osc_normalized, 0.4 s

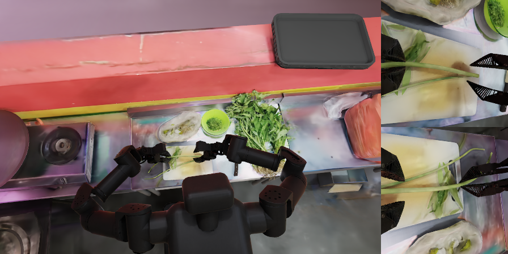R 358 -1 86, 11 59 -80, 99 -17 1, 34. L 365 151 74, 6 -57 -82, -100 -9 0, 7. Camera 23 41 1424, 36 -2 -93, -10 -99 -1

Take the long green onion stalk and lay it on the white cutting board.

[-0.038, -0.254, 0.028, -0.003, 0.014, -0.296, 0.26, 0.002, 0.061, -0.016, 0.003, 0.003, 0.002, 0.91]
